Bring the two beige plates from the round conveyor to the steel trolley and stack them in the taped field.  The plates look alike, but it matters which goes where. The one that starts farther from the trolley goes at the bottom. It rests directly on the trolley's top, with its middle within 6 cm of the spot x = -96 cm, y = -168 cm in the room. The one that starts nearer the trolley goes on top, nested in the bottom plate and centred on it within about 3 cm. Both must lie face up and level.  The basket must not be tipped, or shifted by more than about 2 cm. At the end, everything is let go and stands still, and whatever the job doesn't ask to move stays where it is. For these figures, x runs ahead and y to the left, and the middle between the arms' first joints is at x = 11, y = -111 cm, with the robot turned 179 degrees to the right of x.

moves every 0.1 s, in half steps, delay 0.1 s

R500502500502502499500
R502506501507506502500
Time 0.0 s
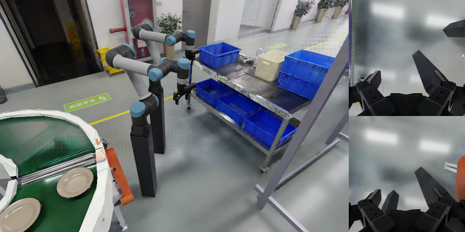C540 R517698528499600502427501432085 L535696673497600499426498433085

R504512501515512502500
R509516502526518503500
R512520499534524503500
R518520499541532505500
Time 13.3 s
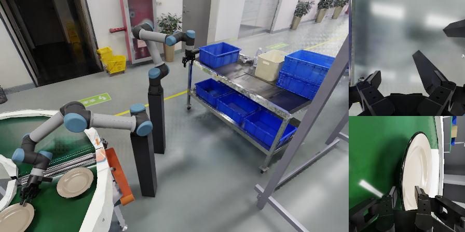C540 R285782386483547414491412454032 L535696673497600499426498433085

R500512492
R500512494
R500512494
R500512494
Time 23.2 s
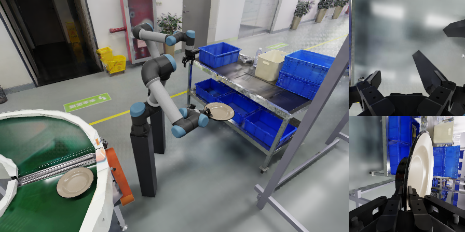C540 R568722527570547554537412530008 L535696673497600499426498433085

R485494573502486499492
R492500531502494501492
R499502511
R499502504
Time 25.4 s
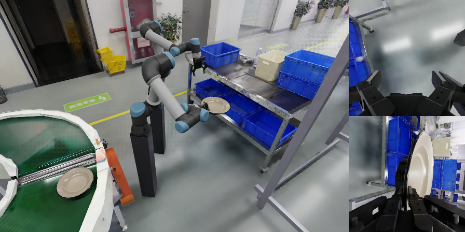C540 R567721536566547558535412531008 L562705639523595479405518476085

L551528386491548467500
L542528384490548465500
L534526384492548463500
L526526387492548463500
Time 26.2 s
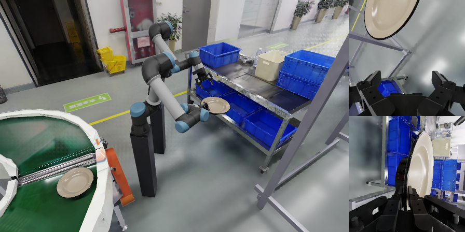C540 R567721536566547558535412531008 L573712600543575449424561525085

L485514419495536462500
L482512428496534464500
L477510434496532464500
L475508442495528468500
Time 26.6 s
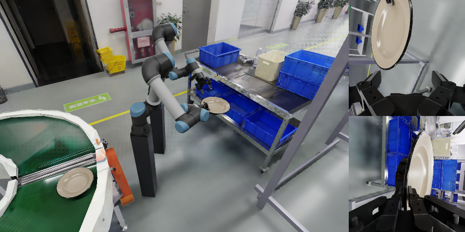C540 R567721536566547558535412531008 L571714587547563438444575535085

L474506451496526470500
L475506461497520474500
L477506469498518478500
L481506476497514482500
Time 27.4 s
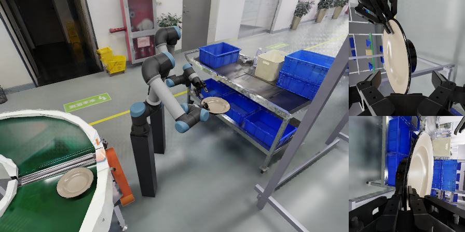C540 R567721536566547558535412531008 L565714576547547426474588540085

L498504501
L498504501
hold
hold
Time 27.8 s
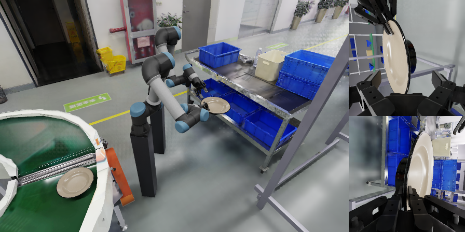C540 R567721536566547558535412531008 L565714576547548426474588540085

hold
L507506494501500502460
L511512489501500502460
L517516485501500502460
L515514485501500502465
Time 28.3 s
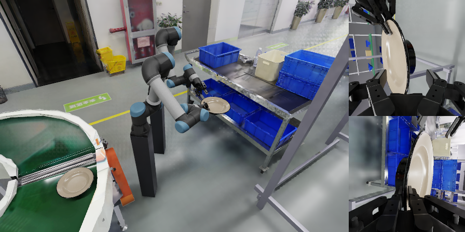C540 R567721536566547558535412531008 L566716574547548426473588540051

L515510487501500502481
L513508488501500502490
L512506490
L510504491
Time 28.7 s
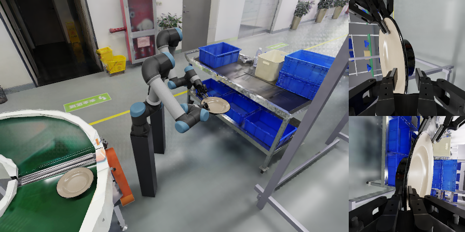C540 R567721536566547558535412531008 L568718573546549426473587541032

L510504491
L510504491
L510504491
L508502492
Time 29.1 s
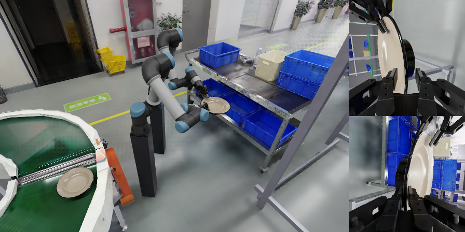C540 R567721536566547558535412531008 L569720571546549426472587541032

L508502492
L508502492
L506502492
L506500492
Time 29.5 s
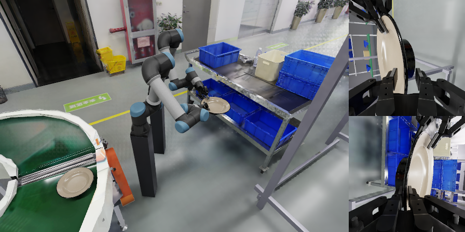C540 R567721536566547558535412531008 L570721570546549426472587541032

L507500494
L507500494
L505500495
L505500495
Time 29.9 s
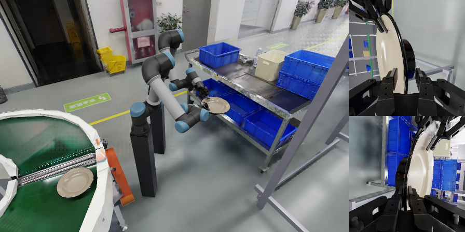C540 R567721536566547558535412531008 L570721569546549426472587541032

L505500495
L505500495
L505500495
L506500492
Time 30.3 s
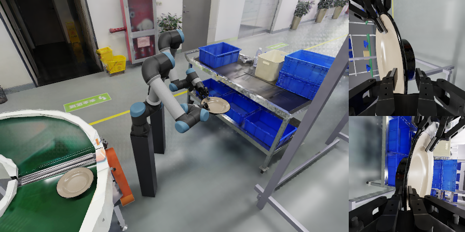C540 R567721536566547558535412531008 L571722568546549426472587541032

L506500492
L504498493
L505500495
L503500497498500501468
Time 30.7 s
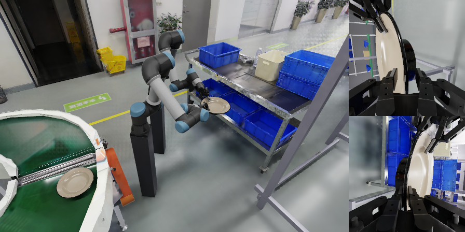C540 R567721536566547558535412531008 L571722567546549426472587541032

L503498497498500501468
L501496498498498501470
L502498499500498500486
L502498499500500500492
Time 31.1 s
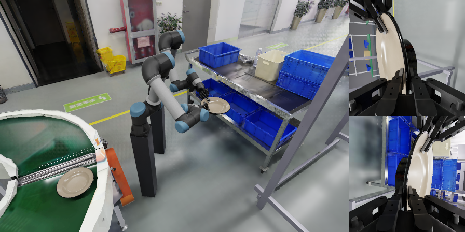C540 R567721536566547558535412531008 L572722567546549426472587540008

L502498499500500500492
L502498499500500500492
hold
hold
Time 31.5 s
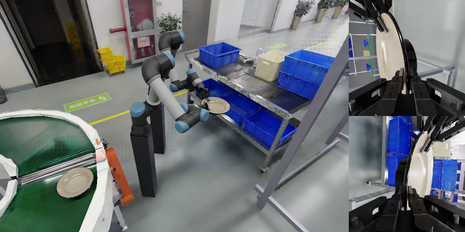C540 R567721536566547558535412531008 L572722567546549426472587541008

hold
hold
R501500502500500500540
R501500502500500500540
R500500500500500500540
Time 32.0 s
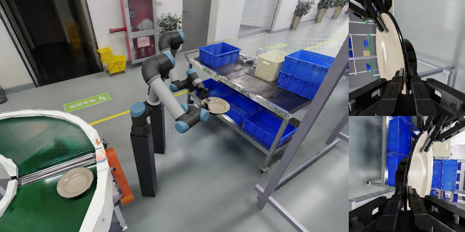C540 R567721536566547558535412531021 L572722567546549426472587541008

R500500500499500498540
R500500500500500500535
R500500500500500500523
R499500498500500500511
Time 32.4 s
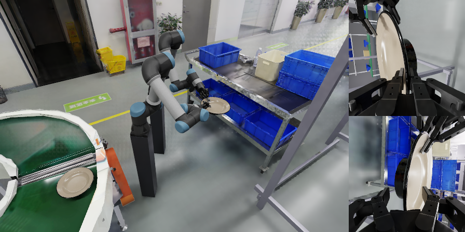C540 R567721536566547558535412531068 L572722567546549426472587541008

hold
hold
hold
hold
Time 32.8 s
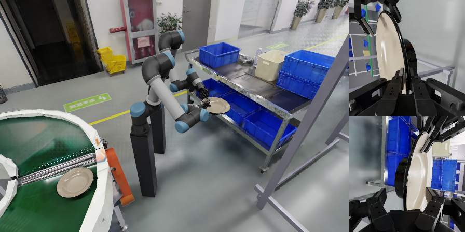C540 R567721536567547558534411531068 L572722567546549426472587541008

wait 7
L515500502500496500492
L558504513500488500492
L623508532501474502492
L689516559502458501492
L740522592502444501492
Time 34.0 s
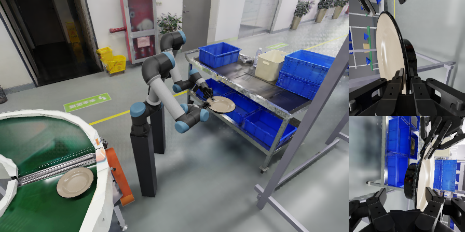C540 R567721536567547558534411531068 L590722572556549433467587536008

L775528636502436501492
L686524601502456501492
L694528635502454501492
L712534679502444501492
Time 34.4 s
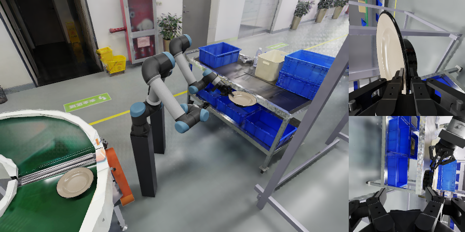C540 R567721536567547558534411531068 L626724590573549452458587526008

L692530666502450499492
L676534691502448499492
L674538734502446499492
L655534710501452502492
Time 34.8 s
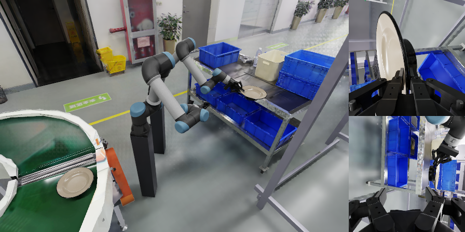C540 R567721536567547558534411531068 L660728621584549478453587513008

L626538718502454501492
L610538737502450499492
L598534714502456499492
L567532695500462500492
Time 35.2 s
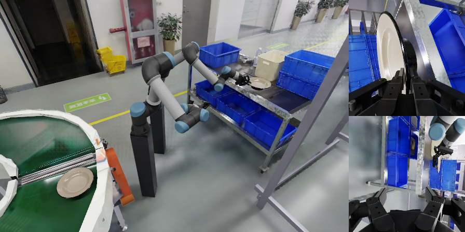C540 R567721536567547558534411531068 L688734670587548510452588496008

L551530681501466502492
L554534715502460499492
L526526638502474501492
L509518562500490500492
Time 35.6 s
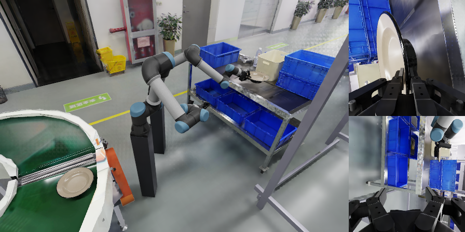C540 R567721536567547558534411531068 L695736697584548525454588488008

L502512514
L500512500
L500514500
L498514501
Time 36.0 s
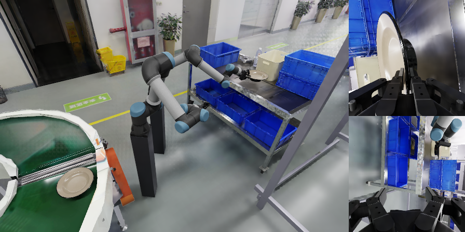C540 R567721536567547558534411531068 L696737702584547527455588487008

L498512501
L498508501
L500506500
L500504500
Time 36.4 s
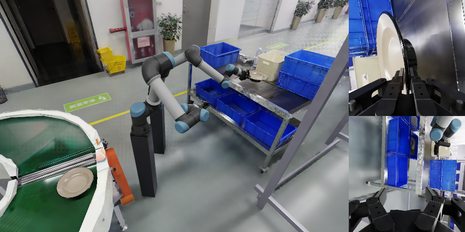C540 R567721536567547558534411531068 L696738702584548527454588487008

hold
hold
hold
L507508504
L513516509
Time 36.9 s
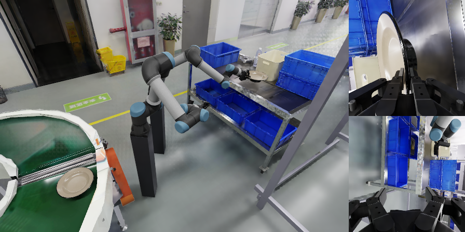C540 R567721536567547558534411531068 L696739702584548527454588487008

L518524514
L518524514
L521524515
L521522515
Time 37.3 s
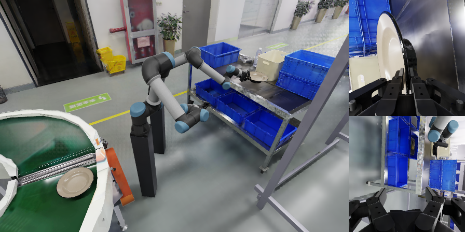C540 R567721536567547558534411531068 L699743704584548527454588487008

L521522515
L515516510
L512520507
L510524507
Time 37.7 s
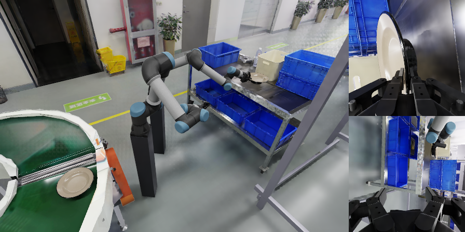C540 R567721536567547558534411531068 L702746706584548527454588487008

L513530509
L513530509
L512530507
L510528507
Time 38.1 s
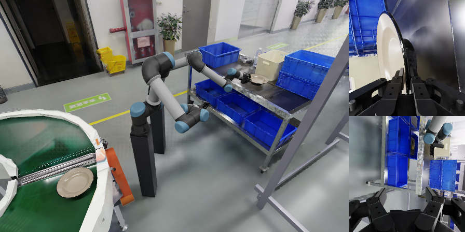C540 R567721536567547558534411531068 L704752707583548527454588487008

L508526506
L507528504
L505530503
L505526503
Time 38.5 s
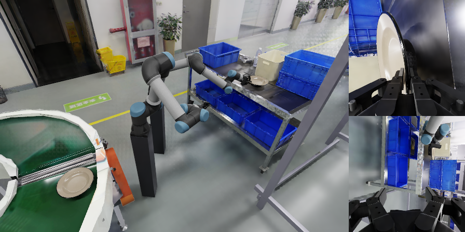C540 R567721536567547558534411531068 L705757708583548527454588487008

L503518503
L502512501
L502510499
L502510499
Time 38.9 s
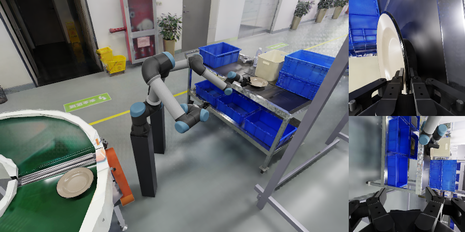C540 R567721536567547558534411531068 L706761708583548527454588487008

L502506499
hold
L502496499501500498522
L502496499501500498522
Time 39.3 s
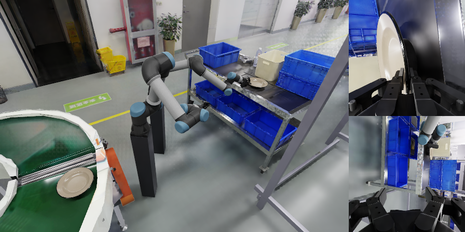C540 R567721536567547558534411531068 L706762708584548527454588487008

L500498500502500499522
L499500498500500500510
hold
hold
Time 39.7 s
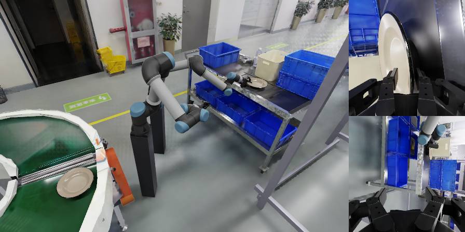C540 R567721536567547558534411531068 L706762709584547527455588487030

hold
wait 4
L491494496
L479488493
L473482491
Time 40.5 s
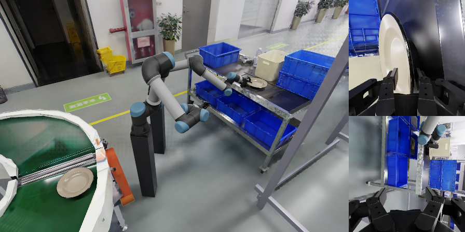C540 R567721536567547558534411531068 L704761708584547527455588487030

L473480491
L474478491
L473478491
L477480492
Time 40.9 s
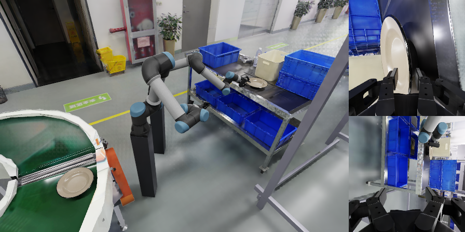C540 R567721536567547558534411531068 L699758706584547527454588487030

L479476493
L484472494
L486470496
L491470496
